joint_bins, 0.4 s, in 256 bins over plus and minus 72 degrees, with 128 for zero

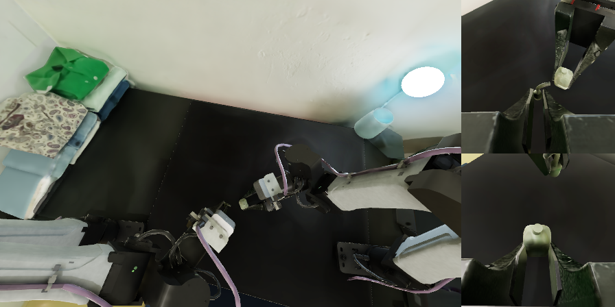R joints 49 110 29 50 -64 -33, 112 -18 41, -42 88 -23, 89 45 7, 26. L joints -99 84 34 12 -61 -25, 91 38 113, 81 -51 -29, -57 -81 -16, 11. Camera 48 1 571, 38 6 -92, 9 -100 -3

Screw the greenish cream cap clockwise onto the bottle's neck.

128 129 128 131 128 130 0 125 133 132 127 123 125 0
